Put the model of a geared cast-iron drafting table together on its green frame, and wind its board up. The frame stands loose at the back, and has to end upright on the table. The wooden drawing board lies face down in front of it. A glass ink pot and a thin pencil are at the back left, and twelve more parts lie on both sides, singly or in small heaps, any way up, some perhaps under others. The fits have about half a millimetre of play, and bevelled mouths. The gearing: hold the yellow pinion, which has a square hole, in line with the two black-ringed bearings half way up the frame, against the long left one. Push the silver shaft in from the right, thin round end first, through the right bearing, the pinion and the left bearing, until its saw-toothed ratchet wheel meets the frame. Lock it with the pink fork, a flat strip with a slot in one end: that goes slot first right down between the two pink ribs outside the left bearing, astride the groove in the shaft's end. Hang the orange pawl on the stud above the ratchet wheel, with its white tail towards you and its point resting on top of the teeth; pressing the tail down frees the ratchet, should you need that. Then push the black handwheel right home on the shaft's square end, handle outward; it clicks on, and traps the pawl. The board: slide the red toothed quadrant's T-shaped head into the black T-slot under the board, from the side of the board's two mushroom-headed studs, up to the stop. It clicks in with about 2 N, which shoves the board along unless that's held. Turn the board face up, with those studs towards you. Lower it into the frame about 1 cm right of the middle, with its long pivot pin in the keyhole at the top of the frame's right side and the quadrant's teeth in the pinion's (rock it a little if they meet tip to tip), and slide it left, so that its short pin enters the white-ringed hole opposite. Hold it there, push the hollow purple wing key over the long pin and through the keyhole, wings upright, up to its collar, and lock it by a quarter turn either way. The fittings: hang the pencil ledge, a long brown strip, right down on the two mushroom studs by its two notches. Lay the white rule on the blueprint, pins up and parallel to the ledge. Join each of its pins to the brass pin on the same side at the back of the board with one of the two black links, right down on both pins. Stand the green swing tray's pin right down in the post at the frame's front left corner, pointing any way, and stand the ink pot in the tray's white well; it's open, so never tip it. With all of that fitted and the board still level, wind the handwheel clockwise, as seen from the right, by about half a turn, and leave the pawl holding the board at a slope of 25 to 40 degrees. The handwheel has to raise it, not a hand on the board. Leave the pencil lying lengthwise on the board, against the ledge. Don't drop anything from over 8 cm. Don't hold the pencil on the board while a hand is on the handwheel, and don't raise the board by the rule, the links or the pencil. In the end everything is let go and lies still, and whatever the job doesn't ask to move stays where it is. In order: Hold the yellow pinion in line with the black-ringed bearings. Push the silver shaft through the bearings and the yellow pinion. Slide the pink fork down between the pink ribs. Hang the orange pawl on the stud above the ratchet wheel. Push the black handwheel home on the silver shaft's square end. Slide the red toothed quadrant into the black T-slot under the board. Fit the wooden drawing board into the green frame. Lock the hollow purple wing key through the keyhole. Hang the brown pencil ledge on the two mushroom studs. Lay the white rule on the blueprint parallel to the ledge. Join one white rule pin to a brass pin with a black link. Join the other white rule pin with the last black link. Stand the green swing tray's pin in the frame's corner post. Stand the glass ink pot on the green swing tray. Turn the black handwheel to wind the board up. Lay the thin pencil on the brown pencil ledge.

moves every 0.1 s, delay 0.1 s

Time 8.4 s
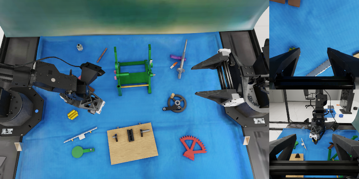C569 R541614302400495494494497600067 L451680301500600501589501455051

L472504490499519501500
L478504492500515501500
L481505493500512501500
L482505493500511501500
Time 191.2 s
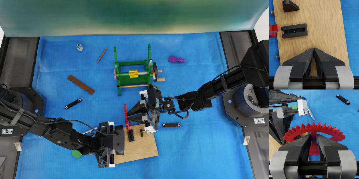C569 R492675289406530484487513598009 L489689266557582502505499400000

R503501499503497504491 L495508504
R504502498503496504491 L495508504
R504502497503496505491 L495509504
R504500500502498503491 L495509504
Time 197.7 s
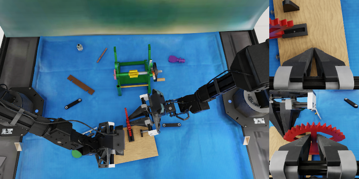C569 R494678286405525479481509598009 L488689266557582502505499400000

R502499485 L495509506501499503500
R501499488 L495509506501499503500
R501499493 L496509506502499502500
R501499491 L496508506502499502500
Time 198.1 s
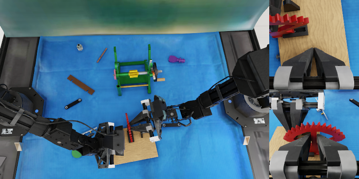C569 R495677280405524479480508598009 L488689266557582501505498400000

R501499493 L495509507502499503500
R501500493 L495509507502499503500
R501500494 L495509506502499503500
R500500497 L496508506502499502500
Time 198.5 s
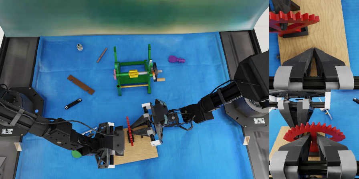C569 R495677277405524479480509598009 L488689266557582501505498400000

R500500499 L495509507502499502500
R500499498 L495509507502499503500
L495509507502499503500
L496509507501498503500
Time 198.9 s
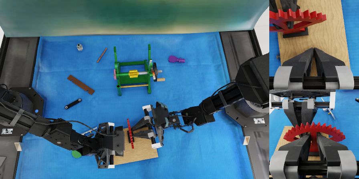C569 R496677275405524479480509598009 L488689266557582501504499400000

L496508507501498502500
L495508507501499502500
L496508506502499502500
L496508507502499503500
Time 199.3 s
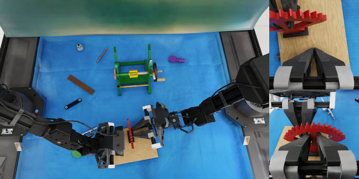C569 R496677275405524479481508598009 L488689266557582501504499400000

L496508506501499503500
R499500502 L495508507501498502500
R499500502 L496509507502498502500
L496508506502499502500
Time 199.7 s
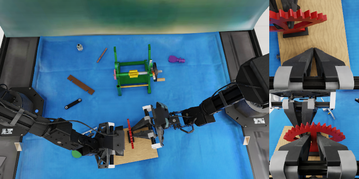C569 R496677275405524479481508598009 L488689266557582501505498400000

R499500502 L495508506502499503500
L495509507502499503500
L495509507502499503500
L495509507502499502500
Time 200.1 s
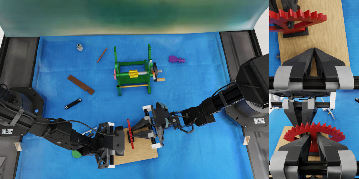C569 R496677275405524479480508598009 L488689266557582501505498400000

L495509507502499502500
L495509507502499503500
L496509507501498503500
L496508507501498503500
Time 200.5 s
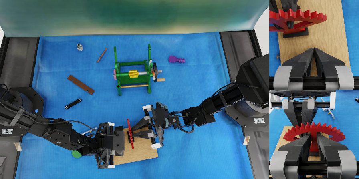C569 R496677275405524479480508598009 L488689266557582501504499400000

L496508507502498502500
L495509507502499502500
L496508506502499502500
L495509506502499503500
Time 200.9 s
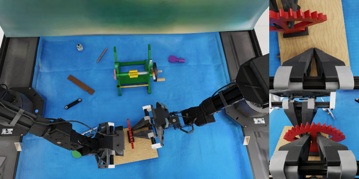C569 R496677275405524479480508598009 L488689266557582502505499400000

L495509506501499503500
R500500500 L491497504501499502500
L486486503501500501500
L476477500500500500514
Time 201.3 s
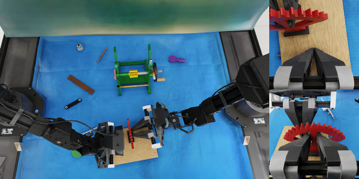C569 R496677275405524479481508598009 L486688267555583503506500400000

L472470497499500498509
L472472495499501498506
L469475495500502498514
L466477495500503497515
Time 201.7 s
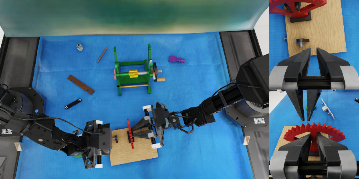C569 R496677275405524479481508598009 L476680266557582502506499400015

L463478495500503496508
L475485496500502497500
R500487500 L480480491500507493500
R499474500499500500491 L479474487500511488500
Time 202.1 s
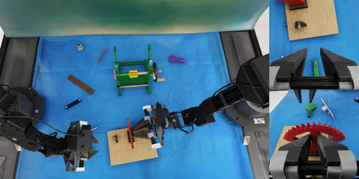C569 R496677275405525479481508598009 L467673264561580500502498400023

R499461502494500501491 L481476486501516489500
R498450507488501502491 L486483490503518492500
R498455508488502502491 L493490496504514495500
R498459513485503501491 L496493499505516496500
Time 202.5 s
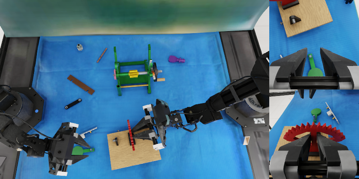C569 R496666274407526475479518596009 L461666260568573489484501401023

R498461515481502501491 L497494501507518497500
R498461516478502501491 L499494502507519496500
R498464516478503500491 L500493503507518495500
R498466515479503500491 L502491502506518493500
